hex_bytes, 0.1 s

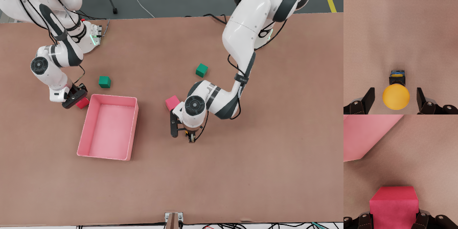R -522 1021 448, 1 100 0, -74 1 -67, 57. L 71 996 261, 1 100 0, -3 0 100, 70. Camera 1054, -2 94 33, 100 2 0

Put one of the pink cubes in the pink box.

8098117FA7FC80381FCF87FD7F97FF80080080035C
